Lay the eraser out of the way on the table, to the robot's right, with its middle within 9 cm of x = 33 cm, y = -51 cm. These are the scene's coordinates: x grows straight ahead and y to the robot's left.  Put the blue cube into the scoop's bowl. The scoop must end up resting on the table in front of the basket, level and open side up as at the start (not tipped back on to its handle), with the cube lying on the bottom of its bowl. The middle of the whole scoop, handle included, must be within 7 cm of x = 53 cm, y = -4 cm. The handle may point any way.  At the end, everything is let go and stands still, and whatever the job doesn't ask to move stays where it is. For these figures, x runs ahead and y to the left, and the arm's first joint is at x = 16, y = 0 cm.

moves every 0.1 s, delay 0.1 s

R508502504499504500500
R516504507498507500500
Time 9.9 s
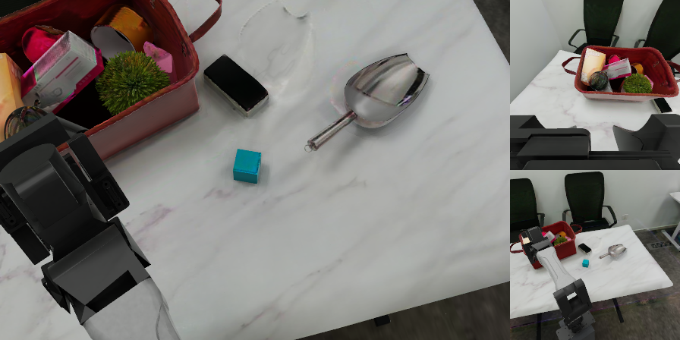C568 R441683312458569559581500558073

R535509516495517499500
R551514522492524499500
R566519527489531500500
R574525529487535500500
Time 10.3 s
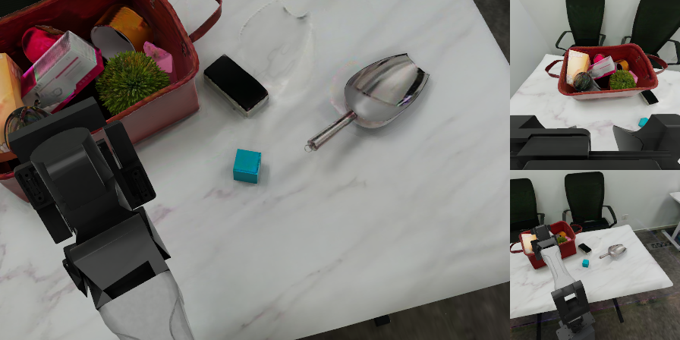C568 R452683319468570564590501543073

R576528529485536501500
R575528528485536502500
R574526527486536504500
R574525527487536505500
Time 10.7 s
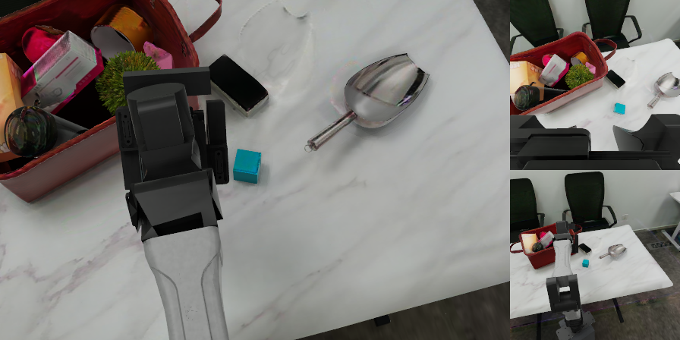C568 R478690332493577563600505505073

R573525526487536507500
R573525526488537508500
R572526526489537510500
R572526524489537510500
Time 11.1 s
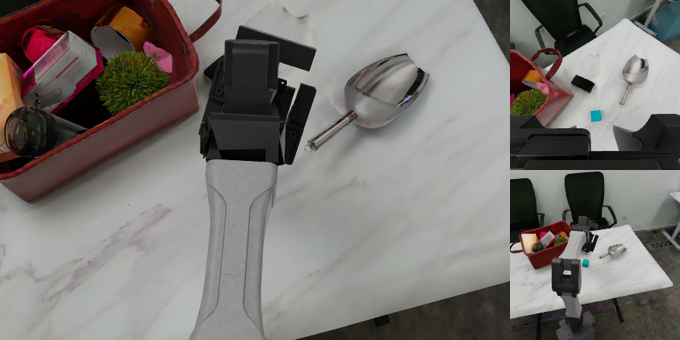C568 R503696345511583555593510466073

R566525522490535511500
R561525519491533511500
R544522511492526509500
R530520504493520508500
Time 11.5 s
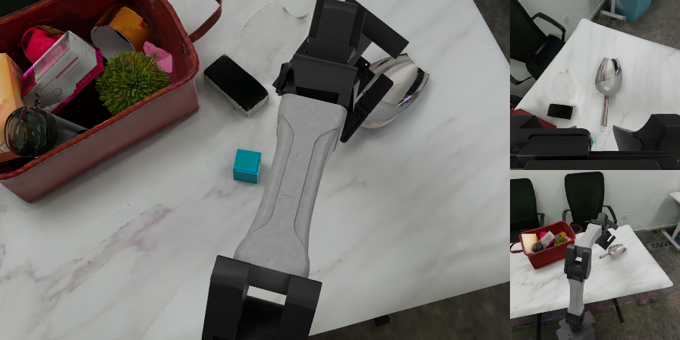C568 R526701357522587545574515435073

R512516496493512506500
R503513493494507505500
R498512492494503503500
R498512493494502503500
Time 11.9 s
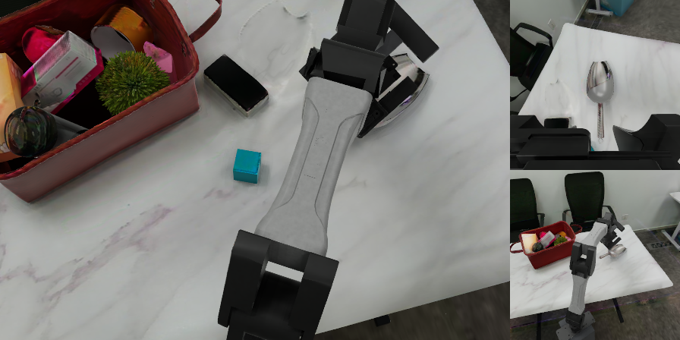C568 R532702358524588541565517426073

R498512494495501502500
R498511494495501502500
R498511495495501502500
R499509495496501501500
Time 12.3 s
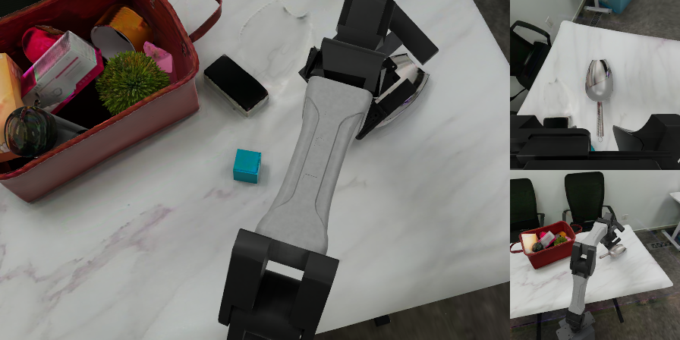C568 R532703358523589538564516425073

R500506497
hold
hold
hold
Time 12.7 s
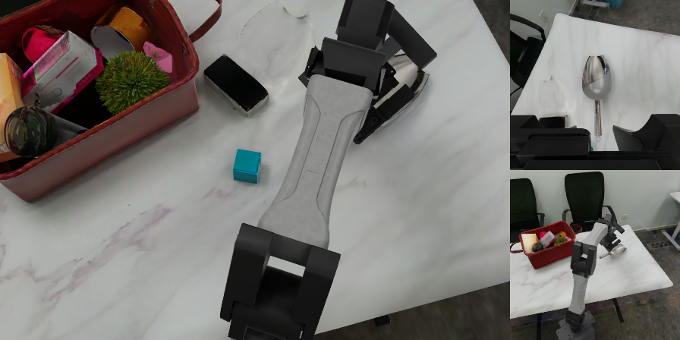C568 R532706356522591535563514424073

R502506501
R504513502
R507527505
R509538508
R511543512
R513546516
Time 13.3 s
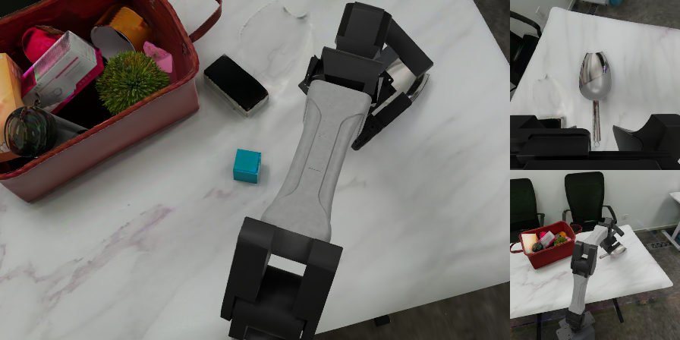C568 R532713357522591534563513423073

R511539517503498499500
R510530516503498499500
R507516512504498499500
R505507509504498499500
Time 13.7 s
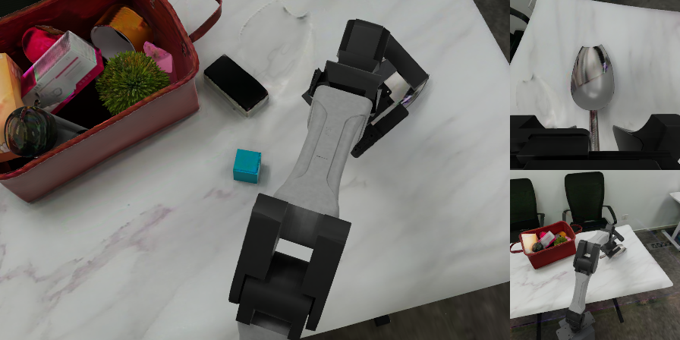C568 R534725360522592533562513423073

R504504506503498499500
R503504503
R502504502
R502505501
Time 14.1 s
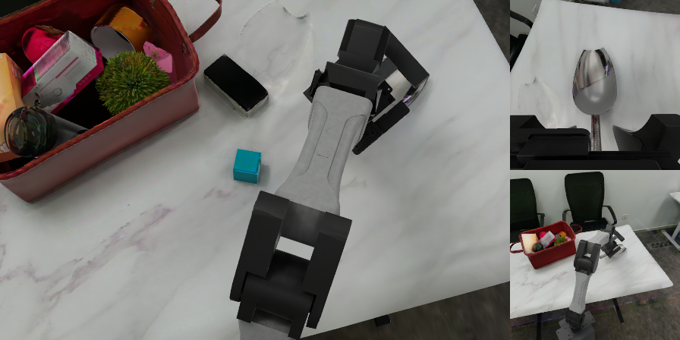C568 R535725361523591535562514423073

R501504500
R501503500
R500502500
hold
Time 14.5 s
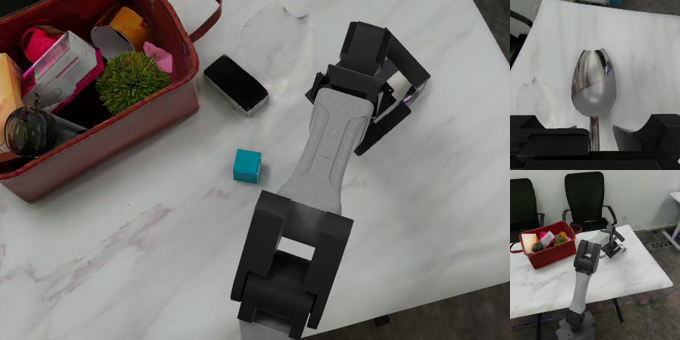C568 R536726361523590536563514424073

hold
hold
hold
R499501499499500501460
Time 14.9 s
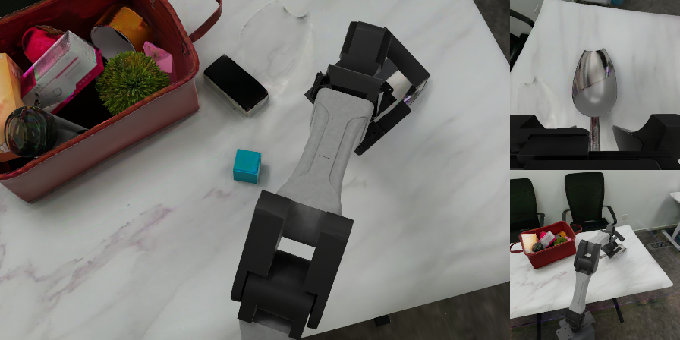C568 R536726362523590536564514424073

R500501499499500501460
R500500499500500500460
R500499500500500500462
R500498500500500500483
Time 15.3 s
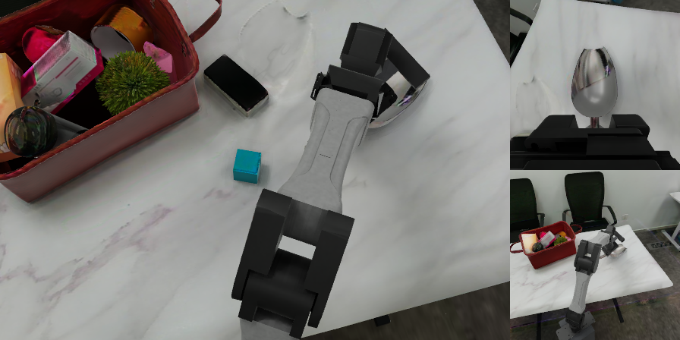C568 R536727362522591536564514424016

R500498500500500500485
R500498499500500500485
R500498499500500500485
R499489496
R498480493
R491461484
R485442476
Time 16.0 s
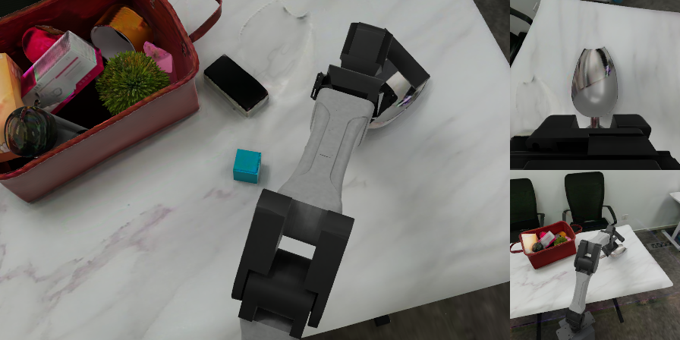C568 R535726361522591535564514424016

R466433468
R449431467505500498490
R431448465506500498490
R418470463504500499490
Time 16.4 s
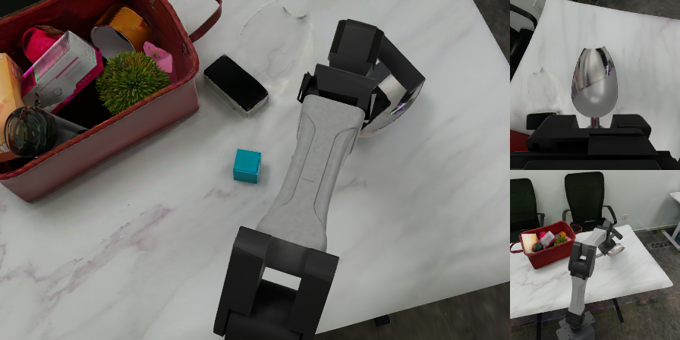C568 R526712350521592534565513425016

R418489463
R423496464502504499490
R428494466504506498490
R429489468506507498490
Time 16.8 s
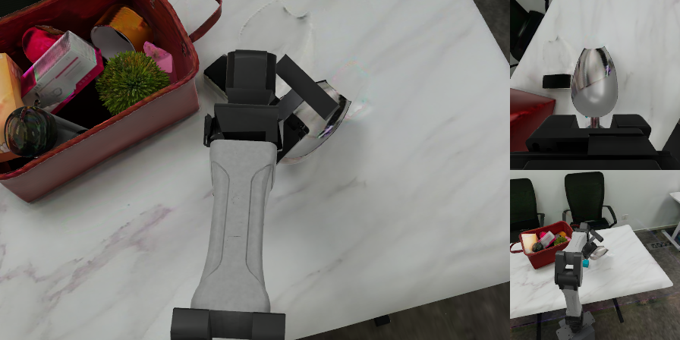C568 R498710336518593532570511429016

R430487469507508498490
R430488469507508499490
R431491467506509499490
R432493465505509499490
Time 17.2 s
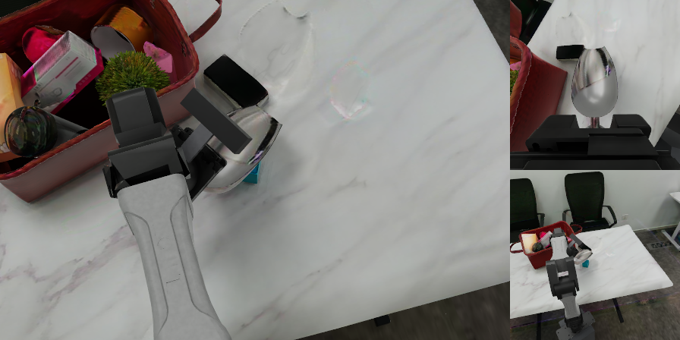C568 R471709323518592534572511432016

R433496465506510499490
R434497468506510499490
R445507479507511500490
R455515487507511500490
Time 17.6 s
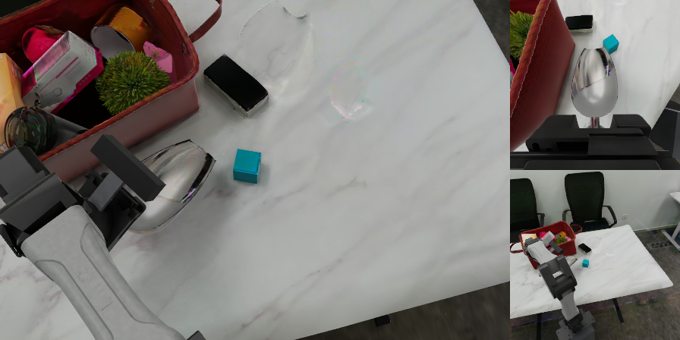C568 R447711308520592534574509433016

R477527497507510501490
R492535505507509501490
R500533509507507501490
R498527511508505501490
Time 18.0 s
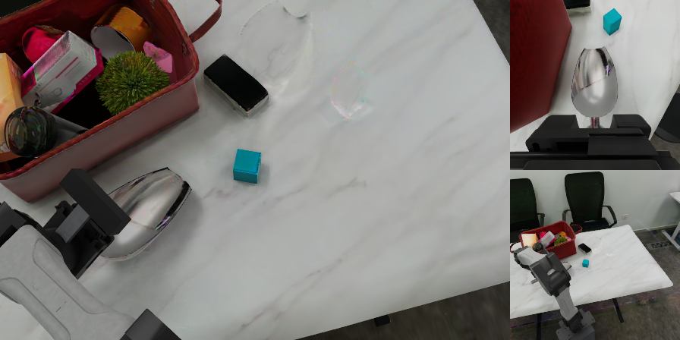C568 R440721303523592532570507429016

R494511514509503503490
R493501515509503503490
R494496513508502503490
R496496510507502502490
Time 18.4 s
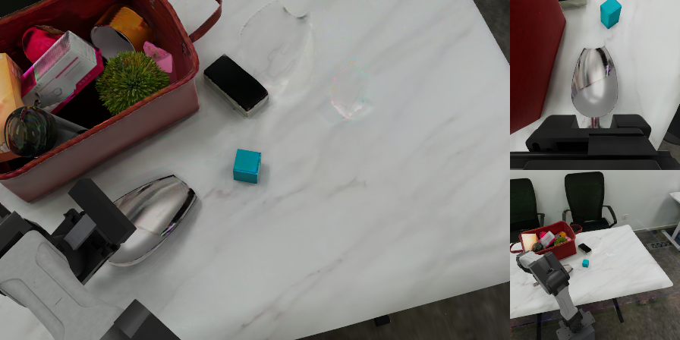C568 R440727304523592533569509428016

R498496508506502501490
R499497507505502501490
R500497506504502500490
R500497504503501500490
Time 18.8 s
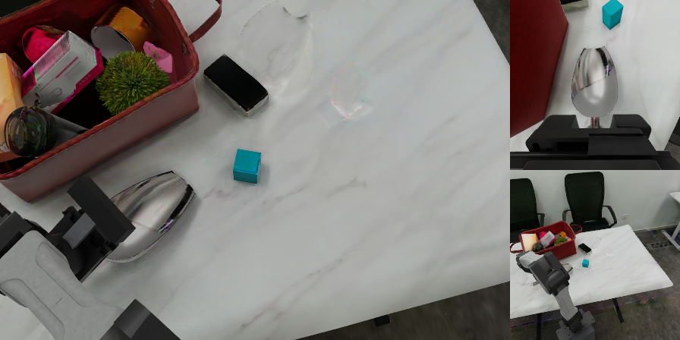C568 R439727305522591535568512428016

R500498502
R500498501
hold
hold
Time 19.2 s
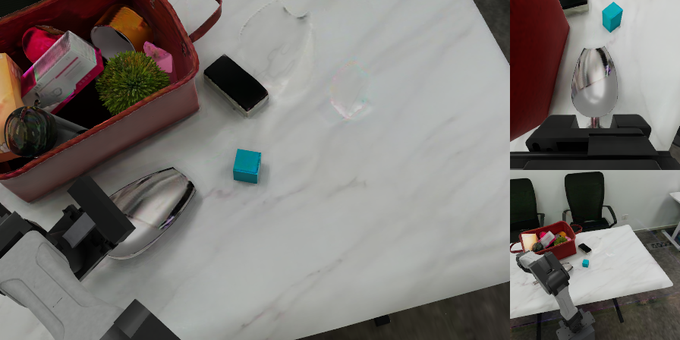C568 R439726306523590537567513427016

hold
R500499499500500500535
R500499499500500500535
R500499499500500500532
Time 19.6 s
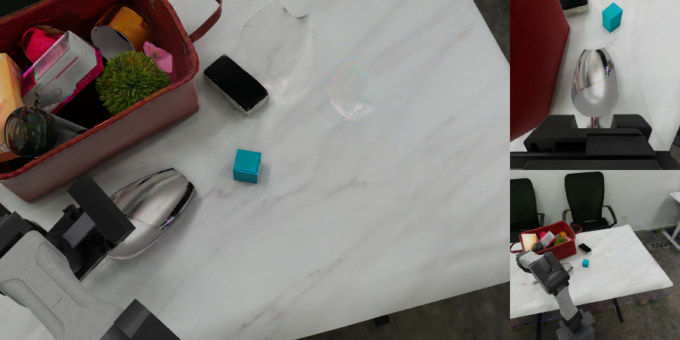C568 R439726306523590538567513427028

R499499499499500501511
R499500498
R499500498
R498500498
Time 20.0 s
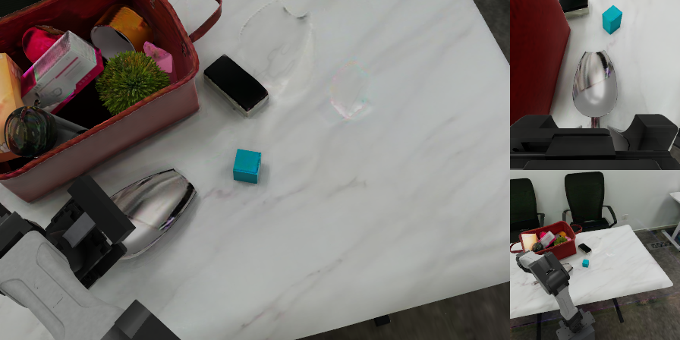C568 R439726307523589538567514427050

R499501498
R497492495
R496483492
R502468491499498500500
R506456493500496499500
R530457504501489496506
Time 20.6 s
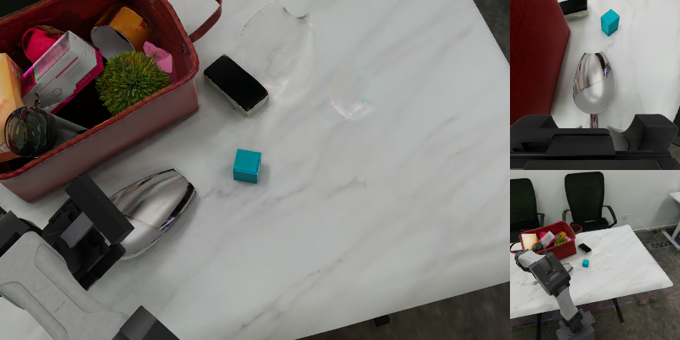C568 R440721305523590538567514427050

R553465514501483491506
R573479524500478486509
R580491529500474483505
R575497532501470483509
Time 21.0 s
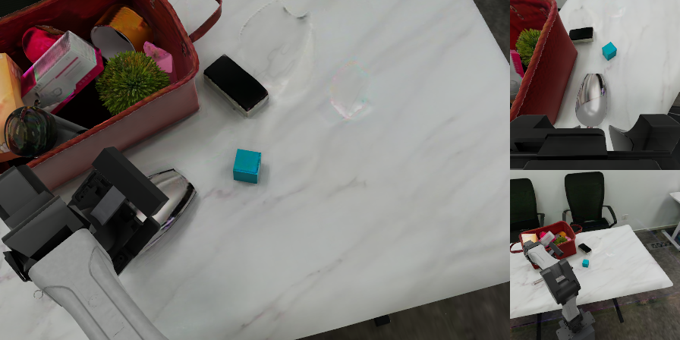C568 R455709311522587543574514434059

R570497535502466484505
R568495540504464486509
R568495545506463486506
R556503545506466488507
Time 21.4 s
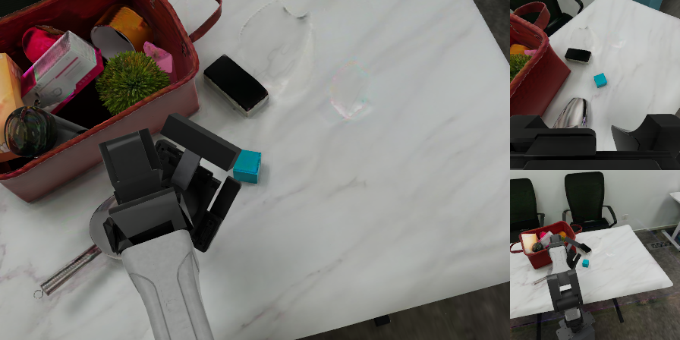C568 R482708321523584549587505451069

R544511543506468489500
R522519536504475492500
R507527530502481495500
R498521520501487497500
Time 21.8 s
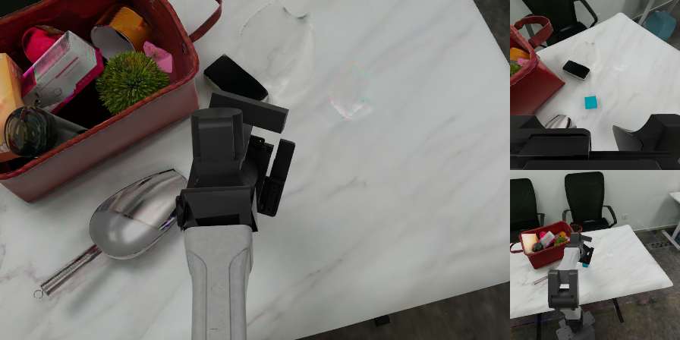C568 R497710332518580558596499471073

R497513513501492498500
R498505509501495499500
R500504507501497499500
R500506504499497499500
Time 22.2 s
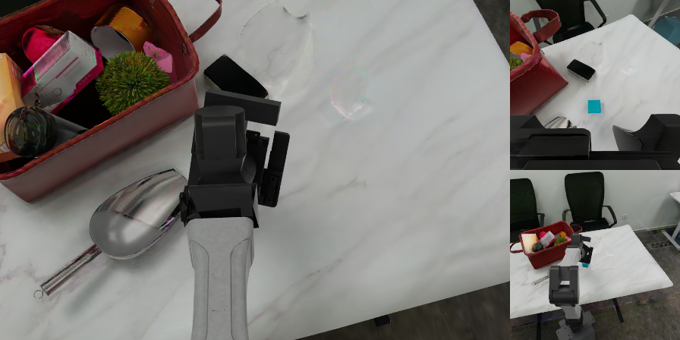C568 R496713335515579560597499477073

R500506503499497499500
R500507502
R500505501
R500503500
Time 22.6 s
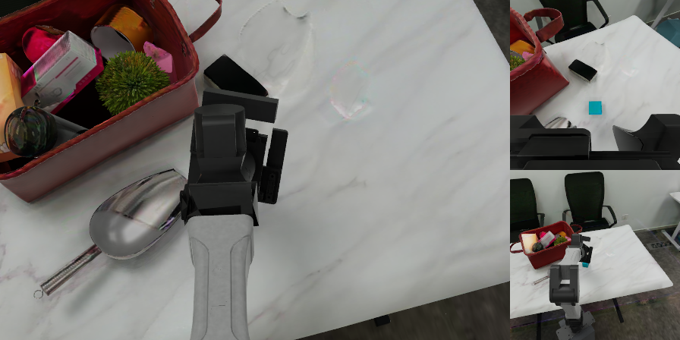C568 R495714336514579560598498480073

hold
hold
hold
R502507503
R503513508
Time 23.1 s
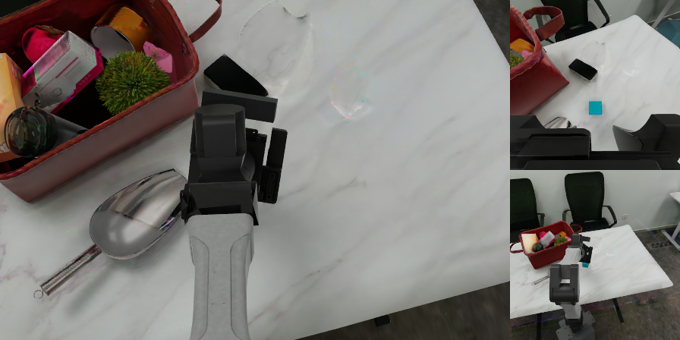C568 R495714336513579560598498481073

R505524516
R508532522
R508534525
R508532526
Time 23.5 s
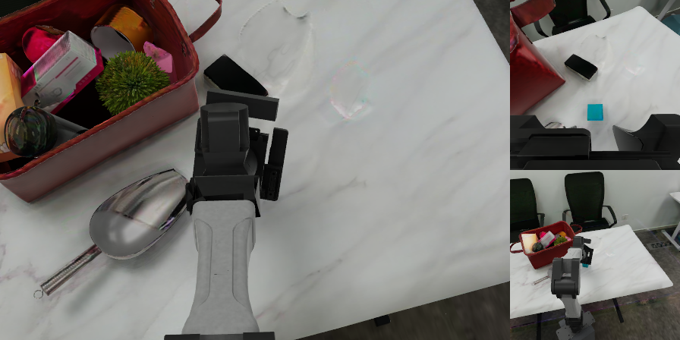C568 R496724340514581557598497480073

R505523524504499500500
R505515523505499500500
R503504517505500500500
R502498512504500500500
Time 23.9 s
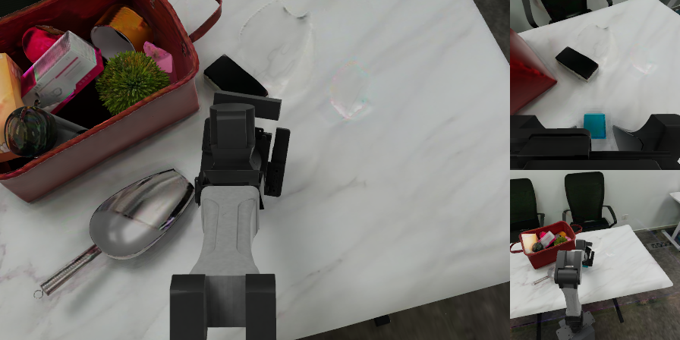C568 R498734345513581557598497481073

R502495508504500500500
R502495506
R502496504
R502497502
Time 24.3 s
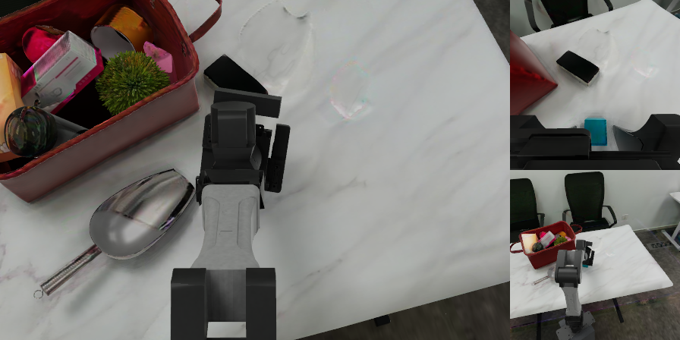C568 R497734347513580559598498482073

R502498501
R501498501
hold
hold
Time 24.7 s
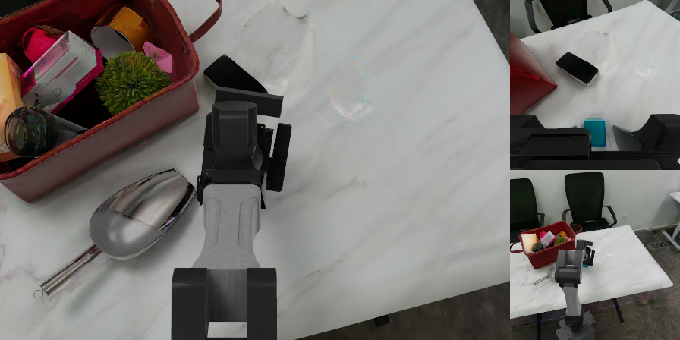C568 R498733347513579560598498481073

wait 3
R500499500500500500460
R500499500500500500460
R500499500500500500460
R500499500500500500462
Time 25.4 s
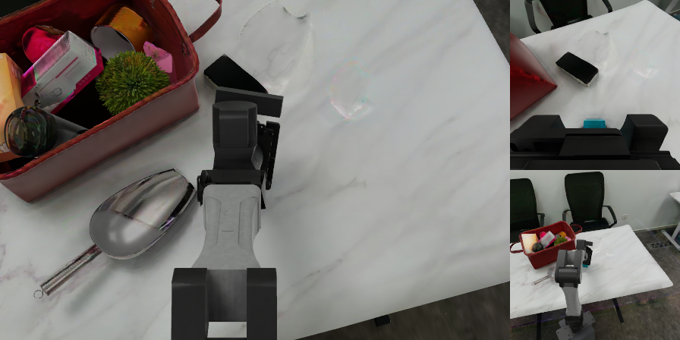C568 R498733347513579560598498481037

R500499500500501499465
R500499500500500499465
R500499500500500500466
R500490500
R500481500
R491468497500495500490
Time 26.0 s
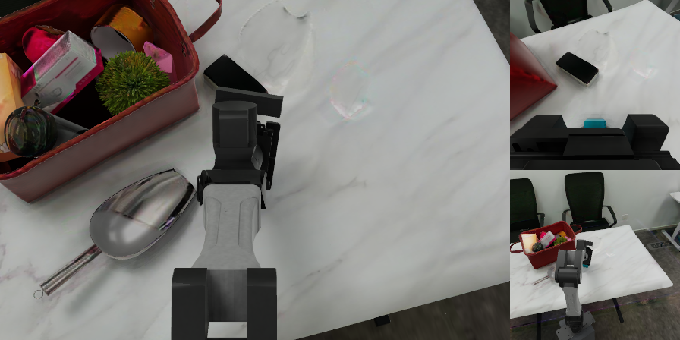C568 R498733347513580559598498481036

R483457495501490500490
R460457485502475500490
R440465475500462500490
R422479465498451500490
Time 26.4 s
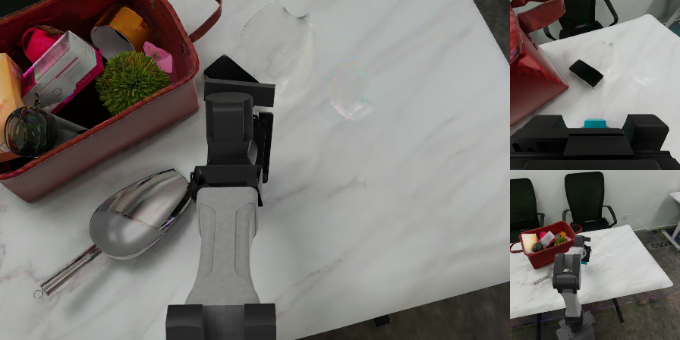C568 R493721345506577563600498493036

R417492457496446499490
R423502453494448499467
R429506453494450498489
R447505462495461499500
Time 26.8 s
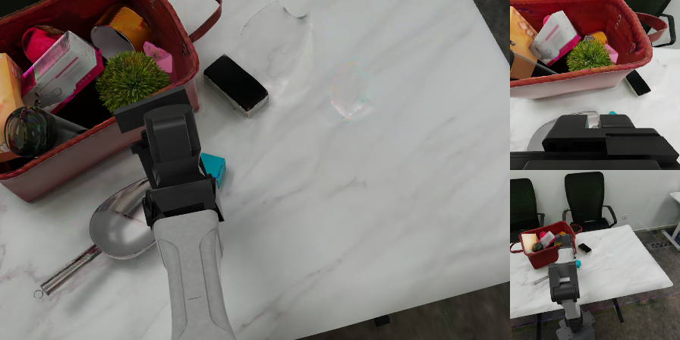C568 R467714335474577559590497543000

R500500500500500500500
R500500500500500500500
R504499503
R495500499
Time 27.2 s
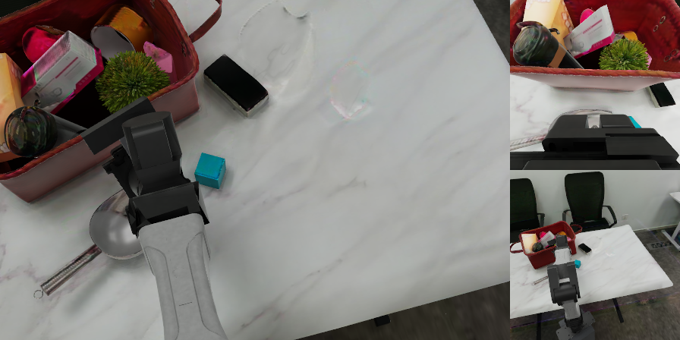C568 R461715331466578553582498557000

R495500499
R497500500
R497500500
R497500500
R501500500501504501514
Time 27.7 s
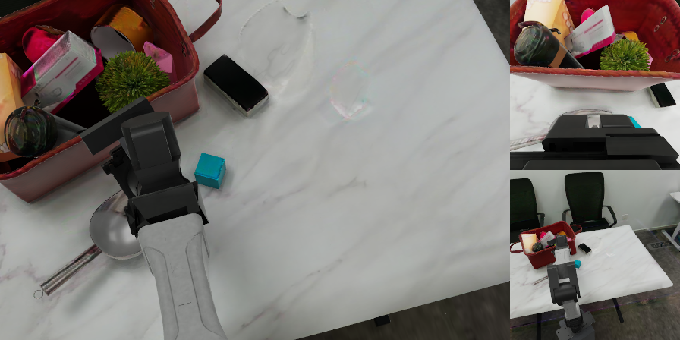C568 R461715331465578553582498557000

R506499501501510501509
R516499503503522502525
R524499504504533502511
R532499505505545502534
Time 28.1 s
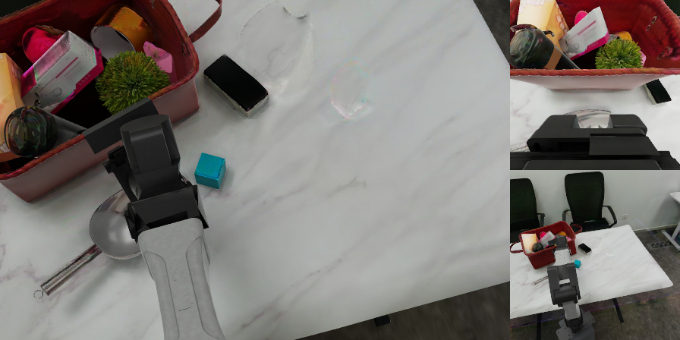C568 R462715331470577557587497549021

R536498508506552503520
R538498509507554502532
R539498508508553502516
R533498505507543501517
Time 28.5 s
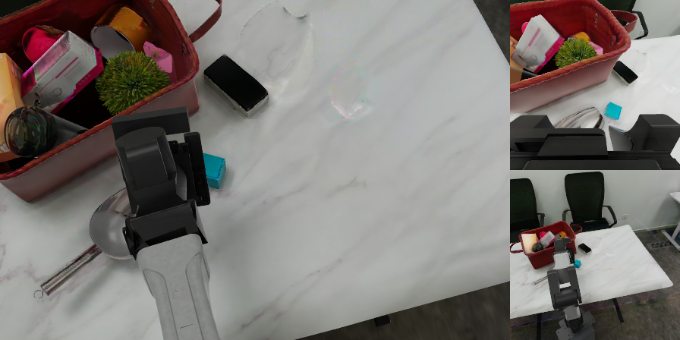C568 R471714333497574568600497508064

R527500503506535501500
R518502501503523500500
R512504500501514500500
R507505499500508500500
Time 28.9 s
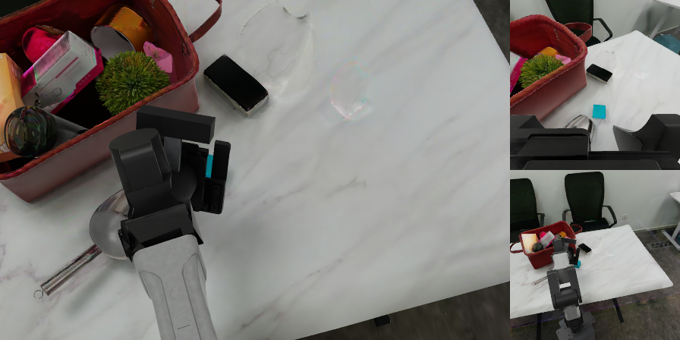C568 R478713335518569570597498478074

R505506498499505500500
R504506498499504500500
R503506498498504500500
R503506498498503499500
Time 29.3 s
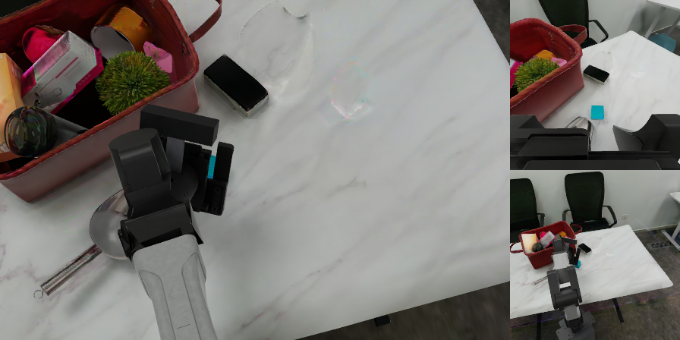C568 R479712335520569570596499474074

R502505498
R501503498
R500501498
R500501498
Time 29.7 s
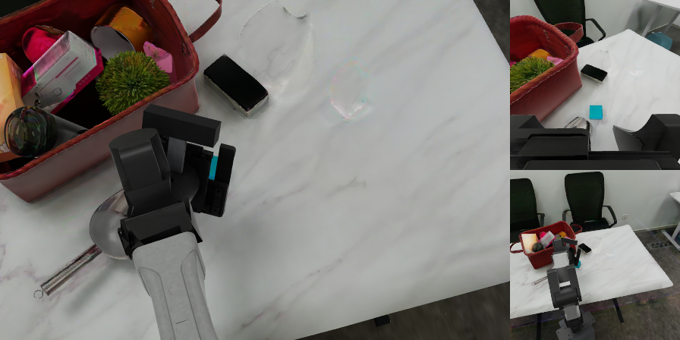C568 R480714335522569569596498471074

hold
hold
hold
hold
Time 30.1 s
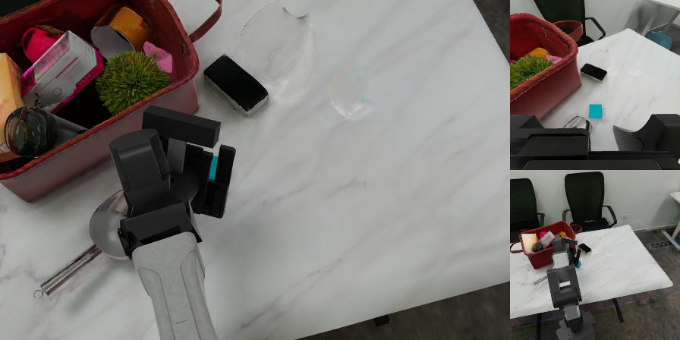C568 R480714334523570568596497471074

R500506505
R501512508
R503524517501499500494
R505532524502498501494
R506535527502498501500
R506533529504498501500
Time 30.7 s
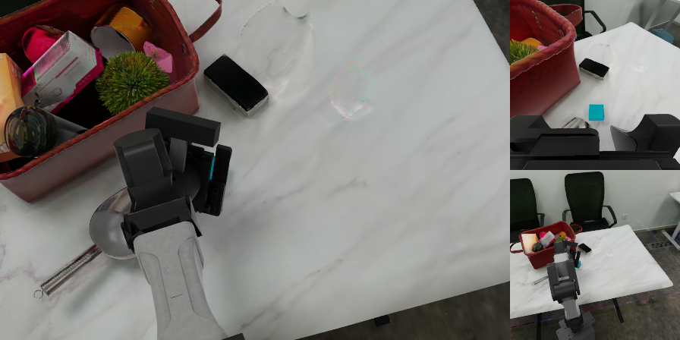C568 R480723337524572566596495471066

R503522528506497502500
R501515525507497502500
R500505520506497502500
R499499514506497502500
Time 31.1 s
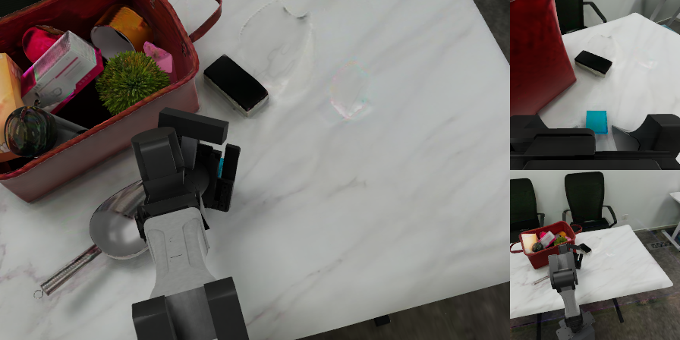C568 R482733342523572565596495471068

R499496510504498501500
R500496508504498501500
R501497506503498501500
R501497506503498501500
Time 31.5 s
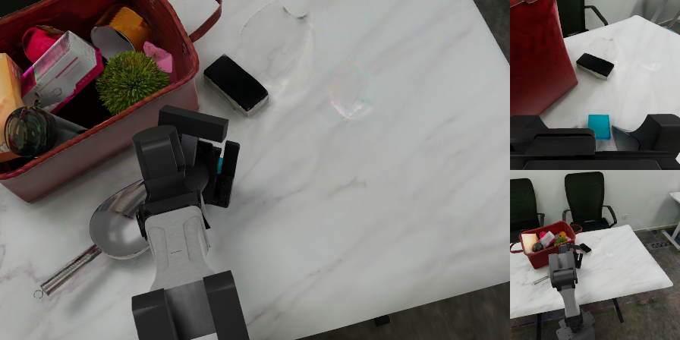C568 R481733344522571567596497472068

R501499504
hold
hold
hold
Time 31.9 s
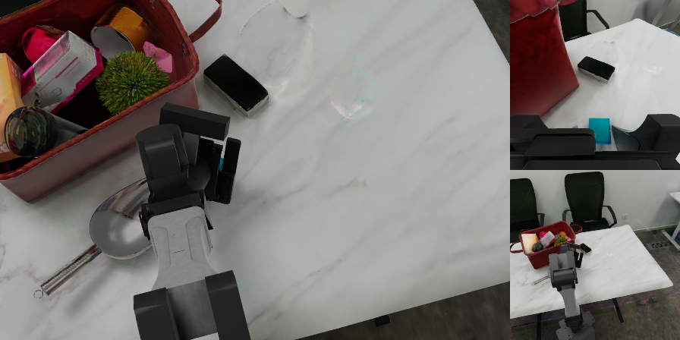C568 R481733346521569569596498473068

hold
hold
R497500500499501500494
R494500501499501500494
R494500501499501500460
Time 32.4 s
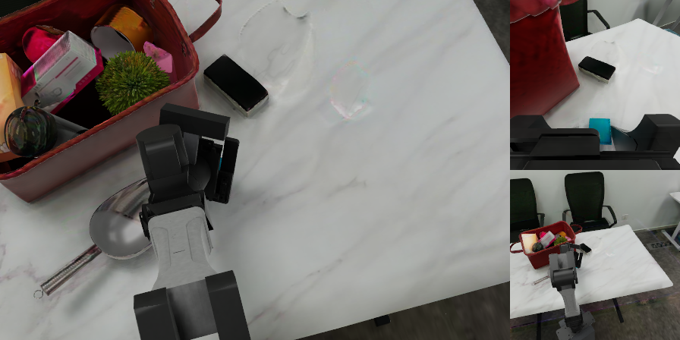C568 R481733346520569569596498474061

R496500501499501500460
R497498502500501500460
R497497502500501500465
R497497502500501500466
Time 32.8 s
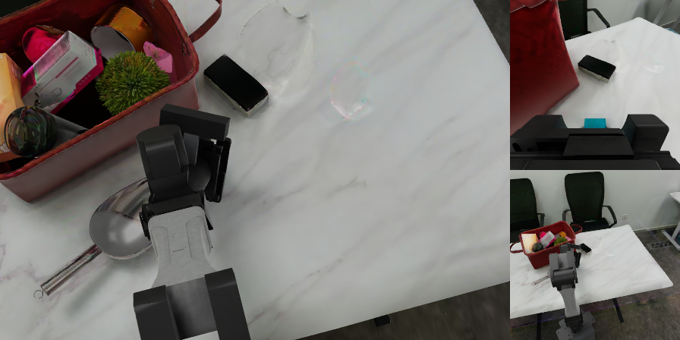C568 R481733346520570569596498474036

R497497502500501500466
R497497502
R498497502
R499497502
